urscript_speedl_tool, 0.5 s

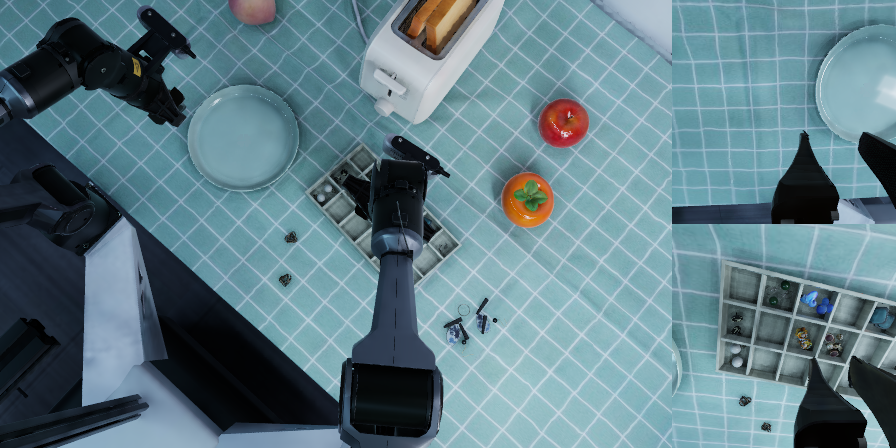R 68 961 191, 0 100 -1, 83 0 -56, 30. L -258 908 364, 16 97 17, 72 0 -69, 49. Camera 1030, -1 98 19, 100 1 0

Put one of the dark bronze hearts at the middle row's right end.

speedl(in_tool([-0.151, -0.159, 0.032, -0.03, -0.01, 0.11]), a=5) # right
rq_move(164) # right
speedl(in_tool([0.000, 0.000, 0.000, 0.00, 0.00, 0.00]), a=5) # left
rq_move(127) # left
